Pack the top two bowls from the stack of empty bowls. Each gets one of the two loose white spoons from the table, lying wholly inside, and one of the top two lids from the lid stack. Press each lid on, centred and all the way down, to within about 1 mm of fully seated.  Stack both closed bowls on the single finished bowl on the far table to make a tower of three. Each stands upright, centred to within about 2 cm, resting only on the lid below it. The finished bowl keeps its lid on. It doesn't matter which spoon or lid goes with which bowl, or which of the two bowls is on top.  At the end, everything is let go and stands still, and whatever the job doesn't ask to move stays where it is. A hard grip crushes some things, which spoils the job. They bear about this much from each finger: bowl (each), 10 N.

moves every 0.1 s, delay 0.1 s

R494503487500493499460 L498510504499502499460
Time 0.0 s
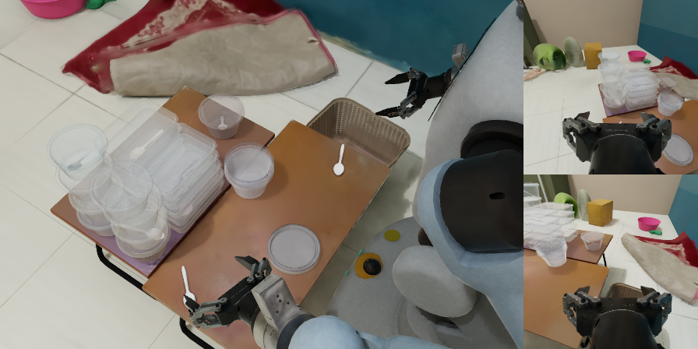C554 R568751490422557527532499595104e690673413 L479710354443554563575502566104e605680282

R488506473500485498460 L495519507497504498460
R485509467500482498460 L493524509496504498460e475496477
R485509468500483498460 L493524509497504498460e474494476
R485509467499483498460 L497527510497505497464
R485508467499482499470 L496526509496505497476
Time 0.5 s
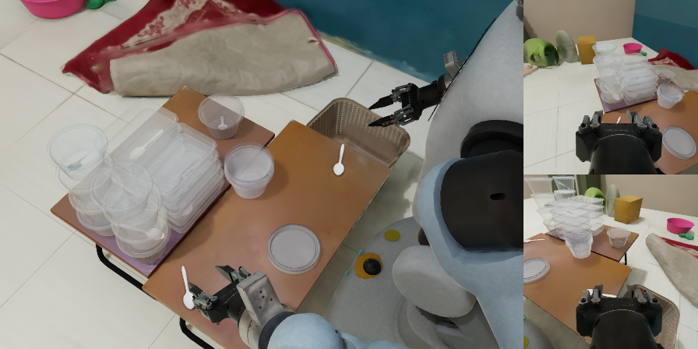C554 R562754476420560506507499600043e691672422 L477720358449558563579503561044e596680275

R485508468500482499485 L494525509496505498490
R486509469500483498495 L493524509497504498500
R485508468500482498500 L494525509497504497500e472500488
R485508468500482498500 L494525509496504497500e470498487
R485508469500483498500 L495526508496505498500
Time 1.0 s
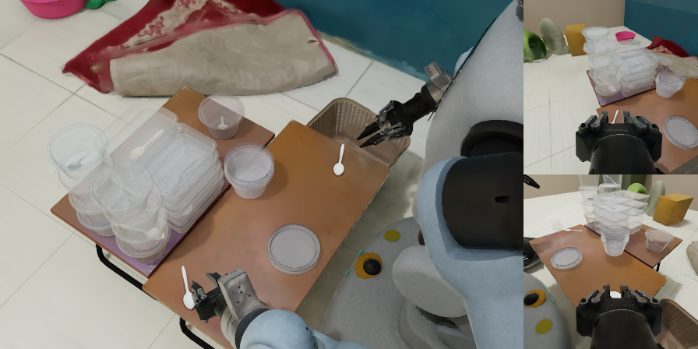C554 R555759459424562481475500597021e688674437 L474732362456564563584503554027e583682271

R485508468500483498500 L495525509497505498500
R485508468500482498500 L494525509497504497500
R485508469500482499500 L493524509496504497500
R485508470500483499500 L494525509496505498500e469500495
R485508469500483498500 L494525509496505498500e469498495
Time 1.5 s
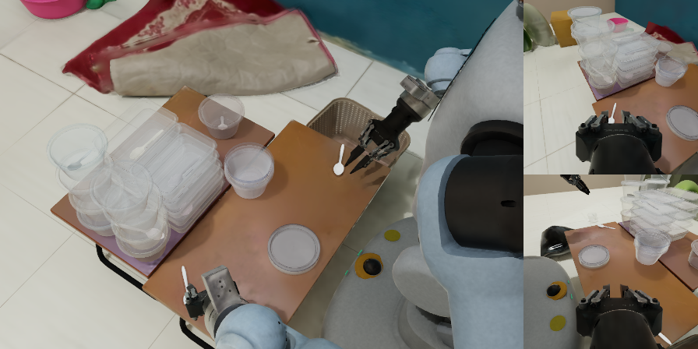C554 R548763441436564458446501584021e678680450 L471744366464570562588503547027e570684269

R485508469500482498500 L495526508496504498500
R485508469500482498500 L494524509497504498500
R484508469500483498500 L493525509497504497500
R484507469500483499500 L492525508496505498500e470502503
R484508469500483499500 L493525508496505498500e470500503
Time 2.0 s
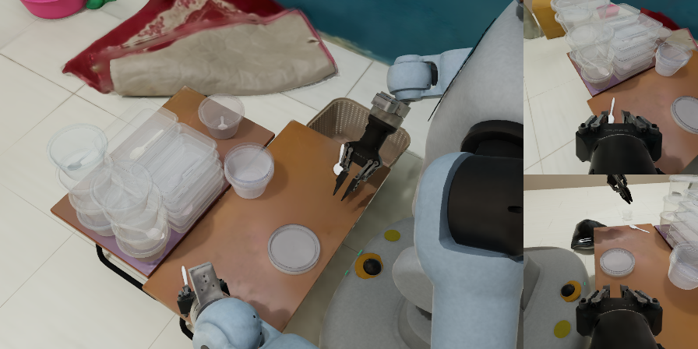C554 R542766426453566442424503565021e665689458 L469755370471574560591503541027e558685269

R484508469499483498500 L494524508496504498500
R490504482499490499500 L496515505498502498500
R491504486500491500500 L497513505498502498500
R493507482501489499500 L496515505498503499500
R489504479500489499500 L496515505498503499500e482499504
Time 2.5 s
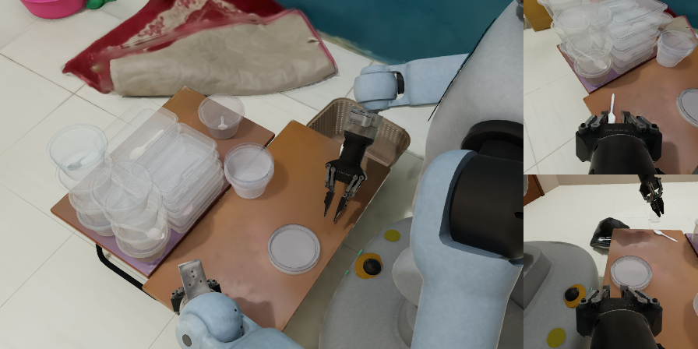C554 R537770414470567432411506545021e649696461 L466764373477578558594502535027e547686271

R494503490500494499500 L497509502e486497500
R495503493500495499500 L497507502498501499500
R496504491500494499500 L498508503
R494502489500494500500e483500508 L498508503499502500500
R496502492500496500500e487498510 L499507502
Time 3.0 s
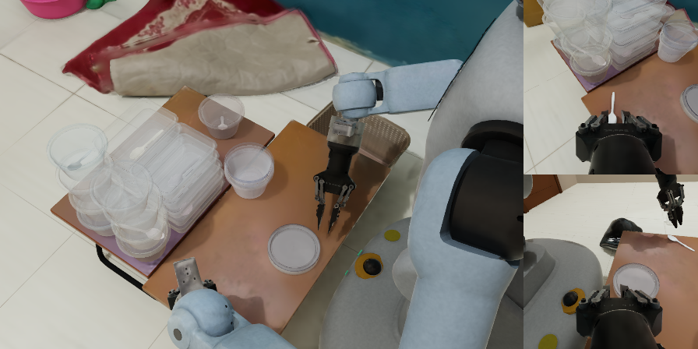C554 R533771405481567428406507532021e637700461 L465770375480580556595501532027e541686273

R497502496500497500500 L499505501499501499500
R498503496500497500500 L499505501e490496500
R498502495500497500500 L498504501e490496499
R498501494500497499500 L499505501499501500500
R497501495500497499500e488497508 L499504502
